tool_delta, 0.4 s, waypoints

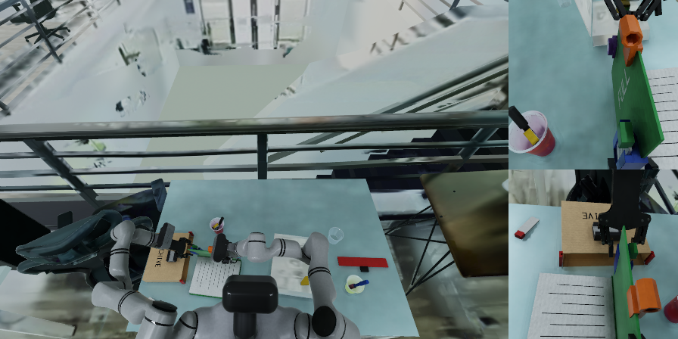R -166 1041 366, -48 85 22, 12 -18 98, 3. L -326 1096 404, 61 79 7, -12 17 -98, 36. Camera 1233, -2 78 62, 100 3 0

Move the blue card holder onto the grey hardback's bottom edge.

R500500500500500500497 L501500513500500500501
